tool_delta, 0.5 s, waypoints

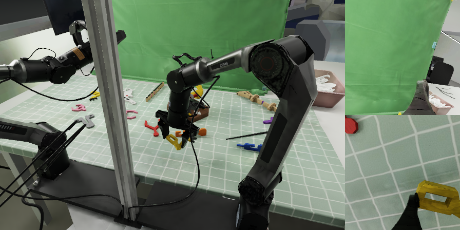R 8 447 562, -8 99 11, 85 13 -51, 64. L -173 162 732, 68 -30 67, 59 -31 -74, 38. Camera 531, 0 54 84, 100 0 0

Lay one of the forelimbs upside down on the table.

R500536550485493501459 L500439502528493512501
